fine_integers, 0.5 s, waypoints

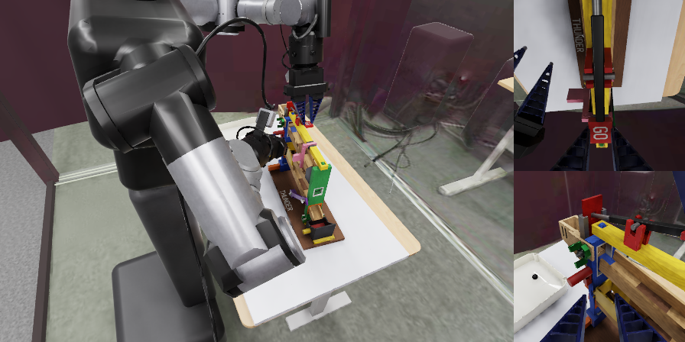R 310 17 239, 72 62 -31, 66 -75 3, 29. L 376 -25 306, -6 -34 -94, 99 -13 -1, 22. Camera -19 -605 821, 26 64 -72, 92 -38 0
30958,1684,23858,-21155,-8163,-15502,2905,37650,-2463,30580,21794,19082,-3952,2157

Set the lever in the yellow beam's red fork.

30860,1730,23871,-21235,-8208,-15490,2923,37650,-2463,29580,22227,19503,-3107,0
